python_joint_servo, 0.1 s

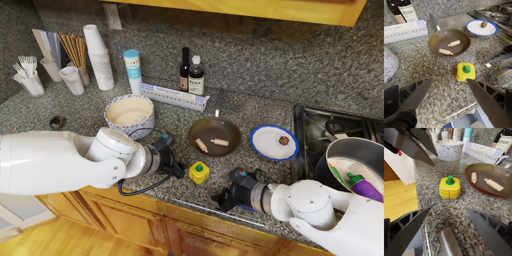R joints 24 -34 -42 -118 87 11 4, 446 -18 45, 40 67 -62, 85 -52 -2, 77. L joints -56 -39 59 -126 -130 20 25, 470 116 95, 57 -31 -76, -48 -88 -1, 73. Camera 87 -15 668, 68 15 -72, 21 -98 0
right.servo_j([0.420, -0.585, -0.740, -2.061, 1.526, 0.197, 0.077])
right.gripper.move(0.077)
left.servo_j([-0.972, -0.678, 1.036, -2.206, -2.274, 0.350, 0.439])
left.gripper.move(0.073)

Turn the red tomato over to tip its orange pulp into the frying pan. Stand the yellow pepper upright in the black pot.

right.servo_j([0.487, -0.724, -0.663, -2.015, 1.683, 0.369, 0.035])
left.servo_j([-1.048, -0.540, 1.141, -2.264, -2.172, 0.357, 0.458])
left.gripper.move(0.078)
